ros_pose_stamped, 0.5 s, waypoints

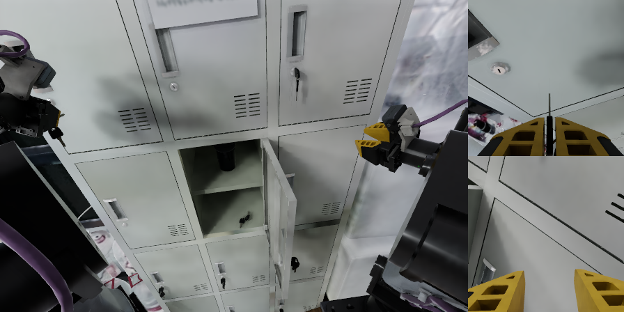R 273 -303 455, 86 50 -5, 47 -77 43, 32. L 305 384 594, 90 3 -44, -15 -91 -38, 3. Camera -140 22 727, 83 -2 -56, -9 -99 -10
right_pose: {position: {x: 0.2732, y: -0.3030, z: 0.4549}, orientation: {x: -0.638, y: -0.339, z: -0.690, w: 0.027}}
right_gripper: {position: 0.0316}
left_pose: {position: {x: 0.3053, y: 0.3840, z: 0.5935}, orientation: {x: -0.832, y: 0.168, z: -0.513, w: 0.123}}
left_gripper: {position: 0.0033}

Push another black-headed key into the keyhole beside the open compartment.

right_pose: {position: {x: 0.2877, y: -0.3759, z: 0.4411}, orientation: {x: -0.734, y: -0.228, z: -0.640, w: 0.008}}
right_gripper: {position: 0.0315}
left_pose: {position: {x: 0.3287, y: 0.4222, z: 0.6118}, orientation: {x: -0.824, y: 0.125, z: -0.517, w: 0.193}}
left_gripper: {position: 0.0000}
